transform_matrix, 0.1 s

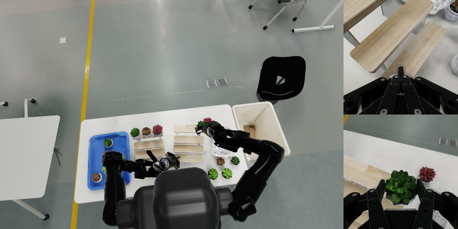R 448 -185 251, 54 19 -82, 33 -94 0, 58. L 286 -32 69, 36 -54 -76, -83 -56 1, 0. Camera 24 4 1356, 41 0 -91, -4 -100 -1
right matrix: 0.774 0.332 0.539 0.448 0.271 -0.943 0.190 -0.185 0.572 -0.001 -0.820 0.251; gripper: 0.058
left matrix: 0.433 -0.828 0.357 0.286 -0.630 -0.561 -0.537 -0.032 0.645 0.008 -0.764 0.069; gripper: 0.000

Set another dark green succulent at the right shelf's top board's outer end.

right matrix: 0.774 0.331 0.540 0.448 0.271 -0.943 0.191 -0.184 0.572 -0.001 -0.820 0.249; gripper: 0.069
left matrix: 0.433 -0.828 0.356 0.286 -0.630 -0.561 -0.538 -0.033 0.645 0.009 -0.764 0.069
